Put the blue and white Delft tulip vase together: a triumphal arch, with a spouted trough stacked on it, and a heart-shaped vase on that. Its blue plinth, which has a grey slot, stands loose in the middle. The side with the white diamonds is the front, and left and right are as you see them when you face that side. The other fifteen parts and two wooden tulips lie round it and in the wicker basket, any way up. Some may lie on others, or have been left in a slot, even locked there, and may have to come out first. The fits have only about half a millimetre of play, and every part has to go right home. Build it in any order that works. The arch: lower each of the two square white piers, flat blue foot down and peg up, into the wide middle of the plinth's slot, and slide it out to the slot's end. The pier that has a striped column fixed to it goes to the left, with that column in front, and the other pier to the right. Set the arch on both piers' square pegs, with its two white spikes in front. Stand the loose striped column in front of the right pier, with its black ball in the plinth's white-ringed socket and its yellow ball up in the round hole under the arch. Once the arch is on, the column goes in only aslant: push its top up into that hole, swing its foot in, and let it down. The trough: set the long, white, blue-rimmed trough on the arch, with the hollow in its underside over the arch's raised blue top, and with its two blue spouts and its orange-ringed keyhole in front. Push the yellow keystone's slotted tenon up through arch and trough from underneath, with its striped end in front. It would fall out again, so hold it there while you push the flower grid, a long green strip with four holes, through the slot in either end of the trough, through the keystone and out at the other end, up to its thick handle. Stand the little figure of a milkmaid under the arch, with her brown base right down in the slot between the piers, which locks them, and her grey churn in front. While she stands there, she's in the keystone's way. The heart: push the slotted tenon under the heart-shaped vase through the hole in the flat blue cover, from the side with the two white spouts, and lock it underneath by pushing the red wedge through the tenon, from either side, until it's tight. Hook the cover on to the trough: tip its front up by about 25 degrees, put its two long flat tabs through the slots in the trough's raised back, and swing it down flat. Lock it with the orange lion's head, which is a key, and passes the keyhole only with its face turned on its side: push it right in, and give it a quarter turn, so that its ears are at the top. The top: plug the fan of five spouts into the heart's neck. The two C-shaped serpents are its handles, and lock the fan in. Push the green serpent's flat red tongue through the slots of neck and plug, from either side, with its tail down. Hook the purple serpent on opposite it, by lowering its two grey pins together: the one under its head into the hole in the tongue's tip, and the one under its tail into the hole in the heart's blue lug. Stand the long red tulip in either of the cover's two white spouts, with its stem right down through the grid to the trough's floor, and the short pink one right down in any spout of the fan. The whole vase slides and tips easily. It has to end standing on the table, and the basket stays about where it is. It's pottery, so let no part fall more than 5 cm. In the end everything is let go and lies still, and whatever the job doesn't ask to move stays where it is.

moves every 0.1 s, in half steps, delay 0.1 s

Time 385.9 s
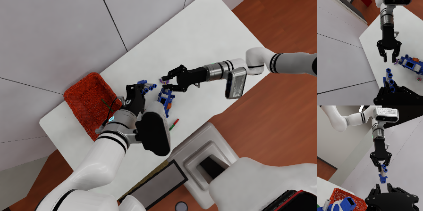C585 R504625277403490477489435576023e603587280 L488614270517576563525559423012e479592186

R520556516499508484500 L513510496492484488490
R520554516499508484500 L515510497492486486490
R523560520499508482500 L515510495493482484490
R521556520501508484500 L513510496492484486490
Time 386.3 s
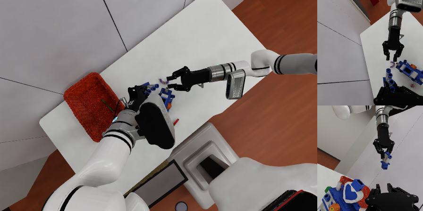C585 R508636280402501482485437576023e605588280 L490616269517577561540551424012e480593187

R521554518501508486500 L513510496492484488490
R523562518499510484500 L513510496492480486490
R521556516499508484500 L515510497494484489490
R511528506499504492500 L517512495490482486490
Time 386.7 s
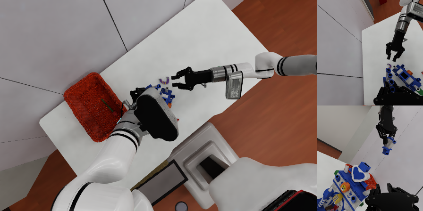C585 R512648284402512488483439577023e607589280 L492618268516579559555542428012e482594188

R502506502 L518512493489476482490
L519514493489472482490
L519516493489472482490
L521514494489474484490e503500505
